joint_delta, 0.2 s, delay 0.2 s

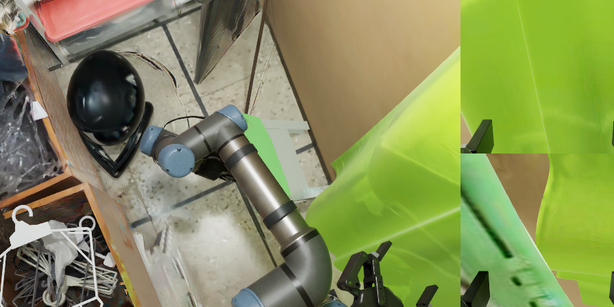R joints 100 -68 73 -39 -125 68, 418 -146 323, -57 -69 -45, -28 -35 89, 88. L joints -138 -84 -34 -82 77 13, 128 -240 942, 43 -84 -33, -90 -41 -15, 88. Camera 207 18 1808, 20 -9 -98, -39 -92 0

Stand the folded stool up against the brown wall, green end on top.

R490489499506486488499
